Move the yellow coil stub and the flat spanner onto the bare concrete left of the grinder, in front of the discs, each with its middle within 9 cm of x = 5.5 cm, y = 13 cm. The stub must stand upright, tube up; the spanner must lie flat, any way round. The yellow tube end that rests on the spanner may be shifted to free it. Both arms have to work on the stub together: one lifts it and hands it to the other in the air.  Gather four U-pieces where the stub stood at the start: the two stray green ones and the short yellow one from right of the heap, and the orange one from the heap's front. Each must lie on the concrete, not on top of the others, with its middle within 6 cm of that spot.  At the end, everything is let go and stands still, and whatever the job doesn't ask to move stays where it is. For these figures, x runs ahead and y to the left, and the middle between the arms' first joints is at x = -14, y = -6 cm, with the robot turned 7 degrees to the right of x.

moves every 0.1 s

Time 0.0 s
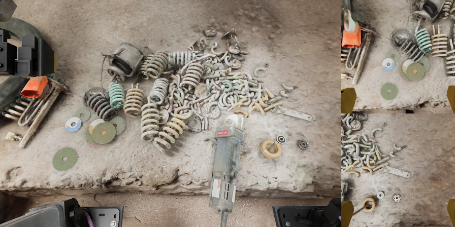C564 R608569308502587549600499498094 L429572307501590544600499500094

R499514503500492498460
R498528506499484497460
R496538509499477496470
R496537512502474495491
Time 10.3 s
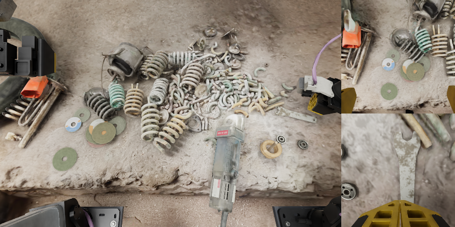C564 R608631315483599502531503595000 L429572307501590544600499500094

R502490500503501499500
R502491504510500502540
R502492507517500505540
R502492510523499508531
R500492515527499509507
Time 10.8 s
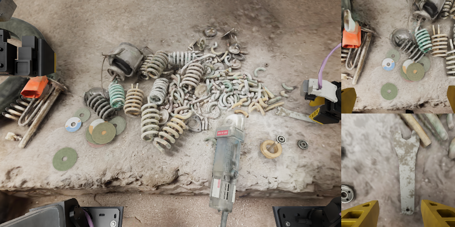C564 R608632314480597510532497595042 L429572307501590544600499500094

R499490518523498507500
R498490517517498504500
R498488516512498502500
R499489511508499501500
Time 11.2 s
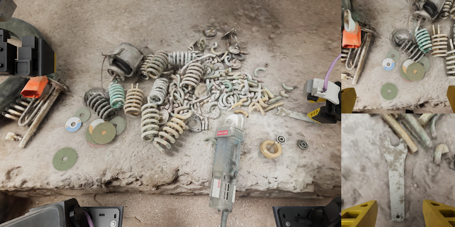C564 R608632317475594524532485594045 L429572307501590544600499500094

R499491507506499501500
R499491505505499501500
R499492504504499501500
R500494502
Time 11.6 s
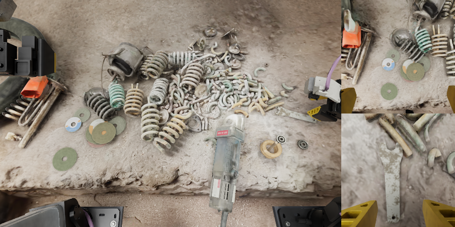C564 R608630318474593527531482593045 L429572307501590544600499500094

R500498501
hold
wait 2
R500514500496500501500
R500527501493500502500
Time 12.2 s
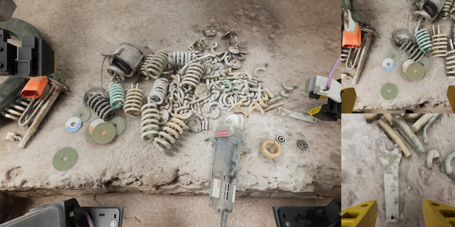C564 R608630318473592528531481593045 L429572307501590544600499500094

R500528501493500502500
R499533500492500502500
R499528500493500502500
R499528500492500502500
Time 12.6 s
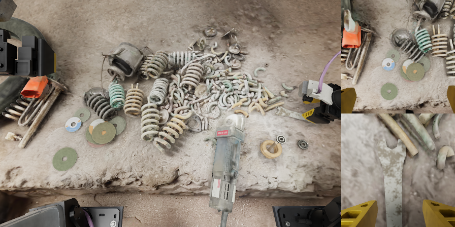C564 R608638319471593521531488594045 L429572307501590544600499500094

R499527499492500502500
R499523499493500501500
R500517501495500501500
R500513502496501500500
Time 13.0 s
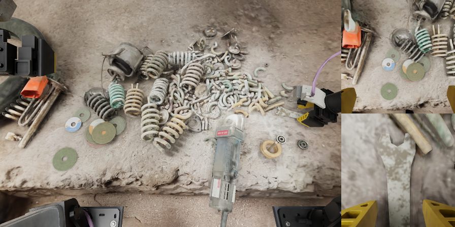C564 R608644318469594516532494595045 L429572307501590544600499500094

R501513502495501501500
R501513502495500501500
R501514502495500501500
R499514500495500501500
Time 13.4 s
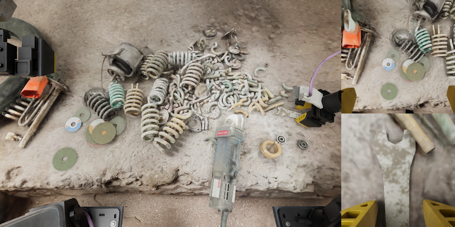C564 R608647319468594514532497595045 L429572307501590544600499500094

R499510499496500500500
R500510499496500500500
R500510499496501500500
R500510499496501500500
R500510499496501500500
R500510499497500500500
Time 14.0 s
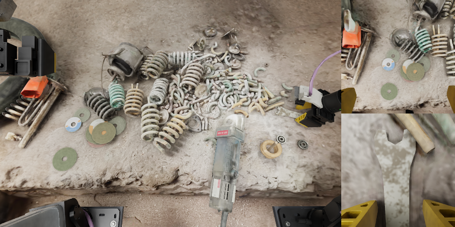C564 R608647319468594513532498595045 L429572307501590544600499500094

R500510498497500500500
R500509498
R500509498
R500509498
R500509498
R500509498
R500509498
R500509498498500500460
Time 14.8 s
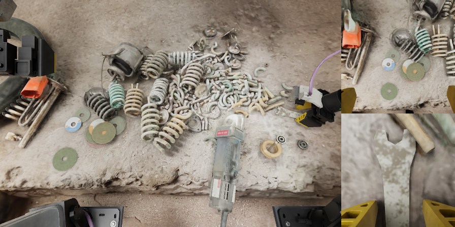C564 R608647318467594512532499595035 L429572307501590544600499500094

R500509498498500500460
R501509500499500499475
R501509499499500499479
R501509499499500499479
R501509499499500499479
R501509499
R501509499
R501509499
R501509499
R501509499
R501509499
R501509499
R501509499
R501509499
R501509499
R501509499
R501509499
R501509499
R508495497
R515482494
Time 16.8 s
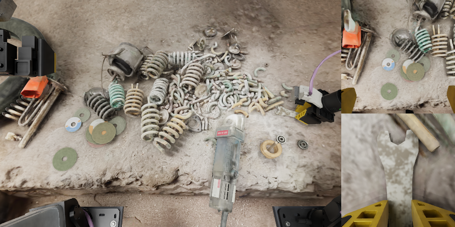C564 R608647318467594511532500595022 L429572307501590544600499500094

R512461495
R508442495
R486434492500497499490
R467433486500495500490
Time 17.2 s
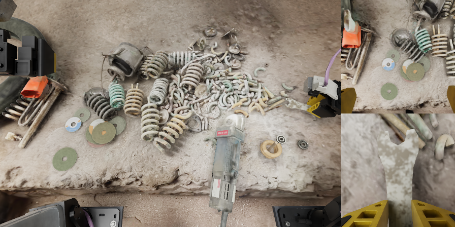C564 R610635320468594513532498595022 L429572307501590544600499500094

R454447480498495501490
R451461479496496502490
R457470481496498502490
R459474482497499502490
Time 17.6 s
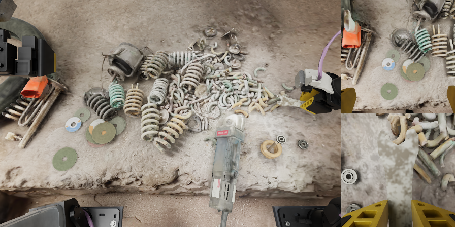C564 R596625317467594510524499597022 L429572307501590544600499500094

R458475482498499502490
R458475482499499502490
R457478481499499502490
R456480480499500502490
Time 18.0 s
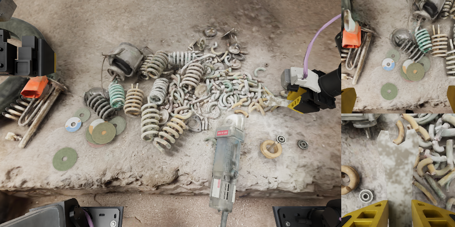C564 R583619314466594508520499598022 L429572307501590544600499500094

R458483480498500502490
R458484480499500502490
R459486481499500502490
R460487482
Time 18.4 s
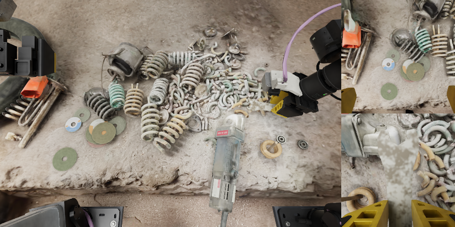C564 R568617309464593504515501599022 L429572307501590544600499500094

R459489483501500502490
R460490484
R461491485502501501490
R461491487502501501490
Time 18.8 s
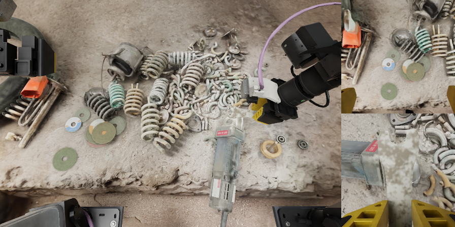C564 R554617304463593501511503599022 L429572307501590544600499500094

R461492488503501501490
R463493490503501501490
R462494491503501501490
R461494492503501501490
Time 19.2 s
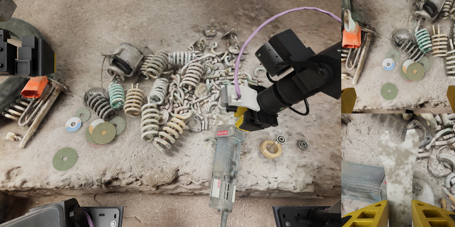C564 R542617298463593499507503600022 L429572307501590544600499500094

R460495493503501501490
R457492495503501502490
R456490497504501503490
R456489498505501503490
